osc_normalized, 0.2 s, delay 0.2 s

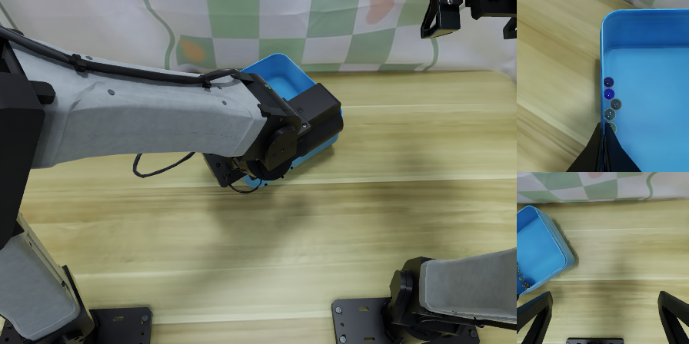R 272 -270 293, 44 1 -90, -1 -100 -2, 98. L 262 18 78, 60 28 -75, 51 -85 9, 3. Camera -77 -3 557, 52 -5 -85, -4 -100 3

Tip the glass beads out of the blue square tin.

[0.000, 0.000, 0.000, 0.000, 0.000, 0.000, -1.00, -0.012, -0.037, 0.082, -0.042, 0.173, 0.105, 1.00]
